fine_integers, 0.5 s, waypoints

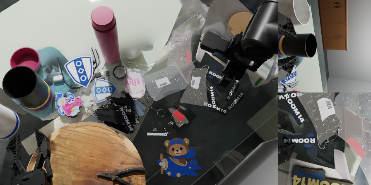R 265 -401 14, 1 0 -100, 40 -92 0, 19. L 460 196 192, 91 -34 -24, -35 -94 1, 42. Camera 183 33 976, 22 -17 -96, -61 -79 0
26515,-40125,1363,-30739,-6346,-125,1914,45957,19551,19210,22685,-3977,17777,4216

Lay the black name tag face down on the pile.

25866,-40634,2163,-30780,-6247,-88,656,46022,19540,19240,22714,-3966,17759,4242
